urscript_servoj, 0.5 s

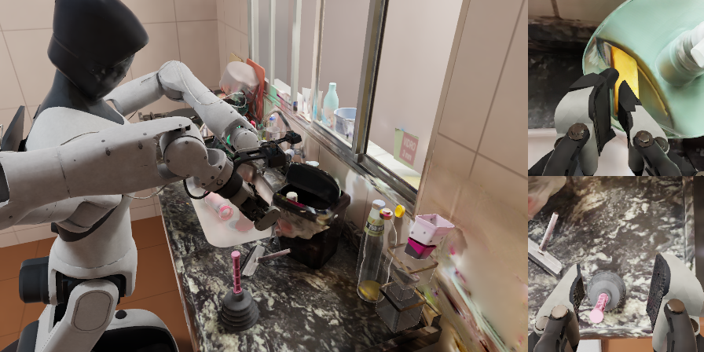R joints -44 44 70 -126 41 14 46, 369 -401 457, 67 0 -75, 0 -100 0, 51. L joints 153 81 -142 -78 -76 37 14, 636 23 272, 78 -11 -61, 3 -98 21, 0. Camera 146 -1028 932, 28 82 -50, 95 -32 0
servoj([-0.7746, 0.7688, 1.2213, -2.1973, 0.7162, 0.2417, 0.8083]) # right
rq_move(146) # right
servoj([2.6729, 1.4145, -2.4835, -1.3659, -1.3189, 0.6495, 0.2500]) # left
rq_move(255) # left

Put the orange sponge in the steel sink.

rq_move(144) # right
servoj([2.6678, 1.4190, -2.4901, -1.3751, -1.3284, 0.6641, 0.2562]) # left
rq_move(175) # left
